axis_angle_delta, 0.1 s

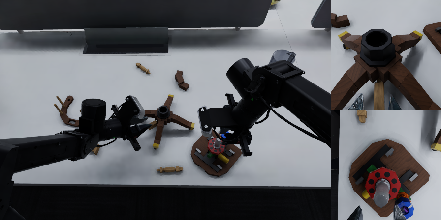R 285 -143 131, -4 27 -96, 100 6 -2, 32. L 372 79 66, 44 -76 -48, -87 -50 -1, 24. Camera 4 4 707, 54 2 -84, -1 -100 -3

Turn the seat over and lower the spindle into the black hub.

right position: 0.0 0.0 0.0; gripper: 3.3
left position: 0.1 0.0 0.0; rotation: 0.51 -0.75 0.43 0.5; gripper: 2.5
